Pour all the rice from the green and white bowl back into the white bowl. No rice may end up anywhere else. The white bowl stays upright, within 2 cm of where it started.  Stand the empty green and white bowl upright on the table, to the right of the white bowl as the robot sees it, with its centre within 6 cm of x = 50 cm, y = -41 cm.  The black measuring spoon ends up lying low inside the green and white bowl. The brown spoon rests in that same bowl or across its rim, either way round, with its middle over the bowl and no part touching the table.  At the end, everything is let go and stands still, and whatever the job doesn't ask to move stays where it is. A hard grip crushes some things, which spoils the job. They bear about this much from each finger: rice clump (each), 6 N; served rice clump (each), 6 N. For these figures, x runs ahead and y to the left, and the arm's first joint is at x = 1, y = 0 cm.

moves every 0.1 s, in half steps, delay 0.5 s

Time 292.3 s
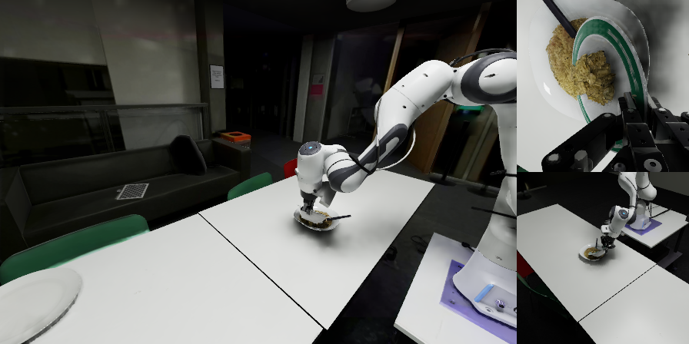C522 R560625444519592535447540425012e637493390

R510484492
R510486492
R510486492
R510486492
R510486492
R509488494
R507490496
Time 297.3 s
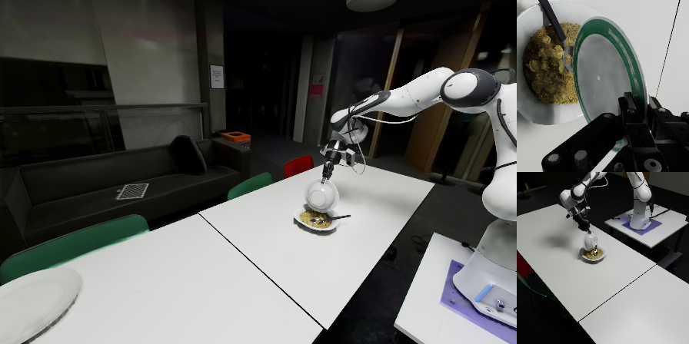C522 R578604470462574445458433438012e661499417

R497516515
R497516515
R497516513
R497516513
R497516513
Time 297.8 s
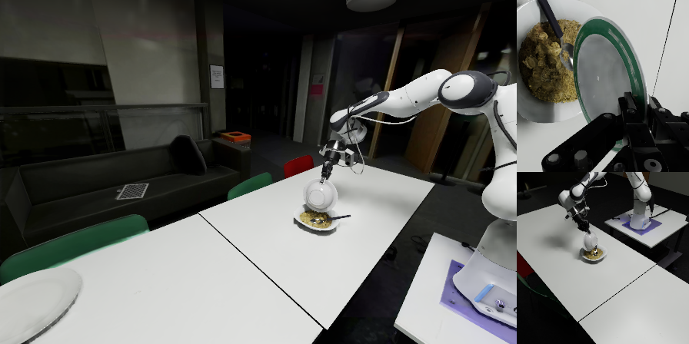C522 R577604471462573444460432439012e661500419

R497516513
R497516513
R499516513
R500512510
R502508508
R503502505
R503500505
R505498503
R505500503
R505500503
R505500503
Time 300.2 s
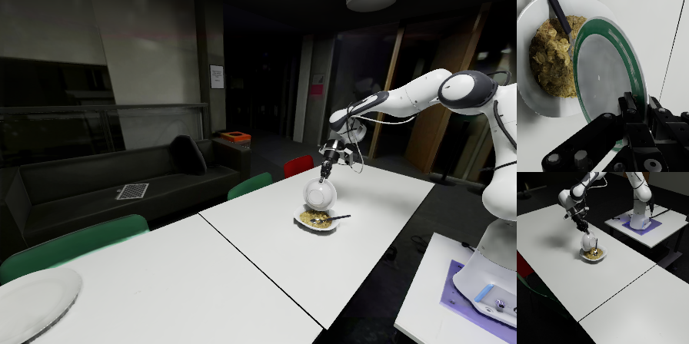C522 R578604473464579450454438436012e660499416

R649558572570516446490
R647566583569514448490
R648564587565512451490
R644560587563510451490
R639564582558508455490
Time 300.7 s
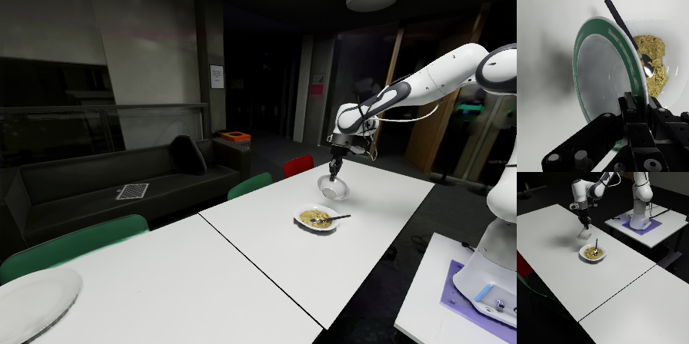C522 R594602478495600492436490424012e661486397

R630568578554508456490
R616580573546506459490
R609588568542506460490
R590592566537504465490
R576594565534504468490
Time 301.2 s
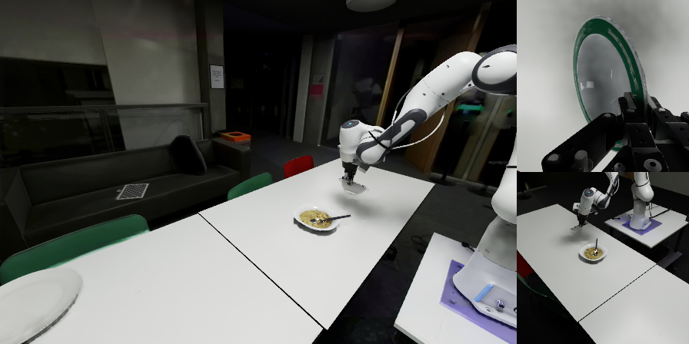C522 R626614496534589532436546438012e660487398

R553588554525502476490
R532580544519500482490
R510566528512496489490
R498552519507494492490
R492534510503494497490
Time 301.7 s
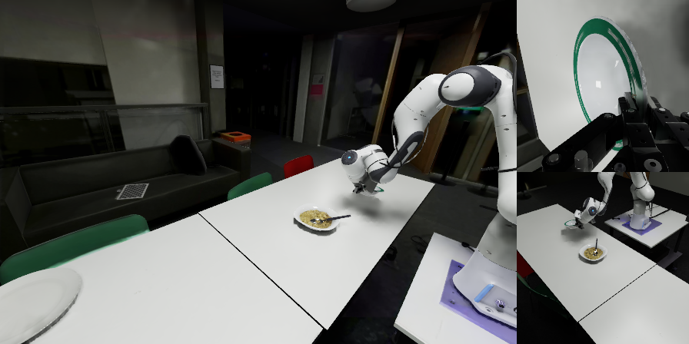C522 R652628509558564550450577460012e653496410

R489522505503494497490
R490510502502494500490
R492504500502494500490
R493502497
R493502497
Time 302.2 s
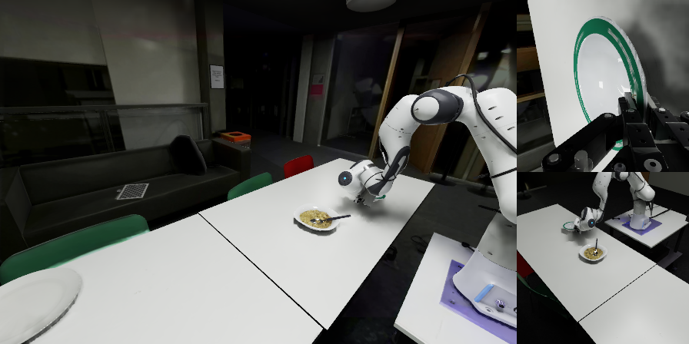C522 R659642515565553554457585469012e646509420

R493504495500494500490
R493504495500494498490
R493504495500494498490
R493504495500494498490
R493504495500494500490
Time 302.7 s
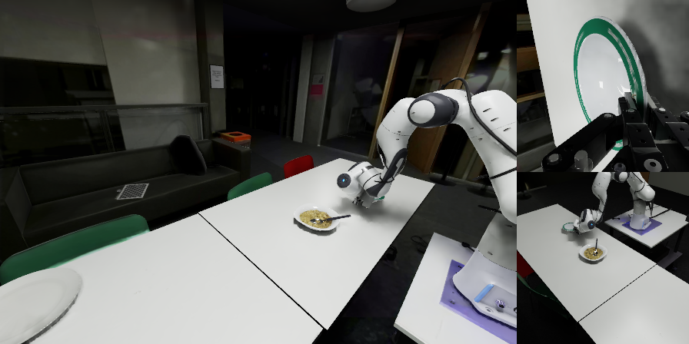C522 R659644516565552555457585470012e645511422

R495504495500494500490
R495502495
R497502495
R497502495
R496502493
R496502493
R496504493
R498504492
R498504492
R498504492
R498504492
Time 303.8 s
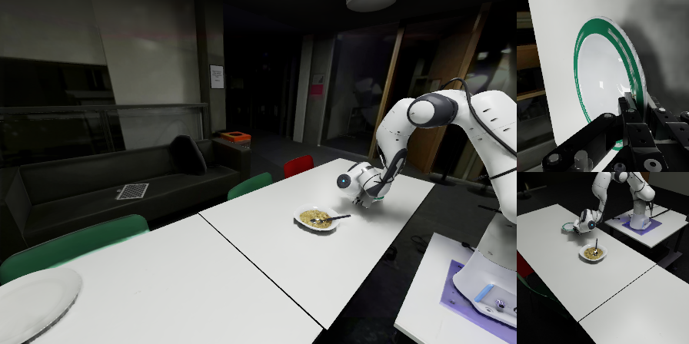C522 R658644517565552556458585470012e645511422

R498504492
R498504492
R499502494
R499500496
R499500496
R499500496
R499500496498500502524
R499500496498500502524
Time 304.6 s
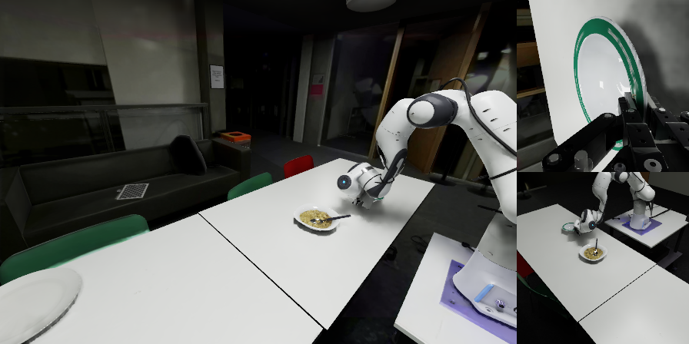C522 R658644516564552556459586469012e644511421

R499500496498500502524
R502498498500500500514
R502494500500500500505
R502494500
R502494500
R502494500
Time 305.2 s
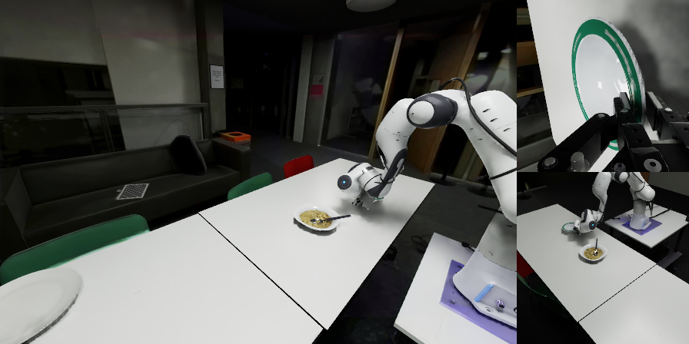C522 R658645516564552556458585469026e644511421

R502494502
R500494502
R500494502
R500496502
R502496500
R497492497
R492488493
R482478485
R473470477
R471454459498504502500
R476442444495510505500
R503426418486518513500
R530414401480526519500
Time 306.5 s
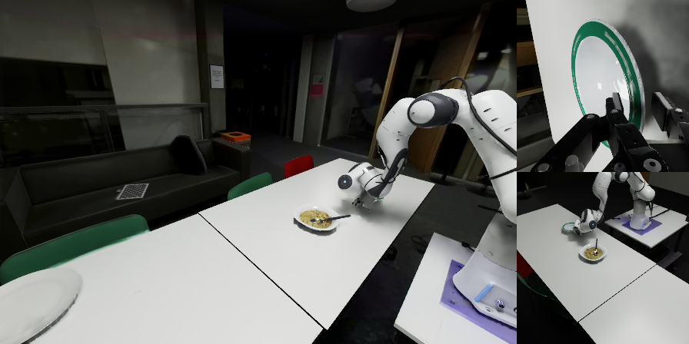C522 R657644515563553556458585468036e645510420

R564400380469532529500
R586394367463536539500
R603400355462538543500
R609408350463538545500
R609438341463536547500
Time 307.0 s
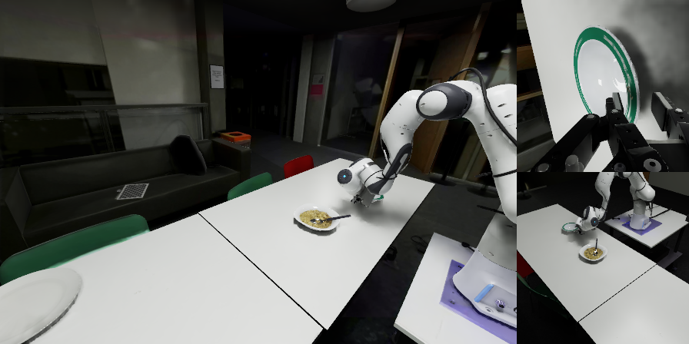C522 R653637508563557553451582469036e647503414

R606462338465536546500
R608488337465534546500
R608504339467534546500
R607512342469534546500
R606514346469534546500
